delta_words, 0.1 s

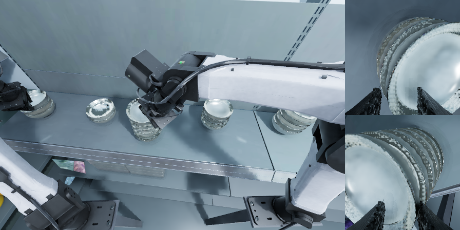R -65 359 286, -35 87 33, 63 49 -61, 34. L -586 423 393, -16 93 32, -42 -36 84, 36. Camera 527, 1 77 64, 100 -2 0

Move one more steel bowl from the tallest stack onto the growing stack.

R right 7 up 1 near 2 tipaway 0 open 1 L right 3 down 5 near 2 tipnear 1 open 1
